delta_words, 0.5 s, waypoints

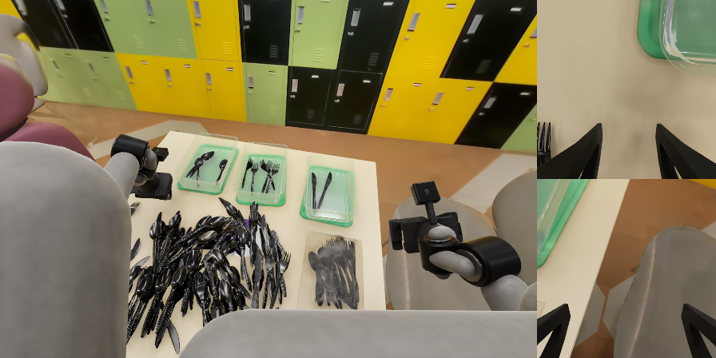R 345 523 358, 14 66 74, 98 -22 1, 89. L -309 597 508, 3 95 32, 99 1 -11, 42. Base. Camera 637, 0 72 70, 100 -1 0

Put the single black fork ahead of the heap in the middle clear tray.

R right 0 tipaway 0 L left 27 down 3 near 7 tipaway 0 open 1 B500500499
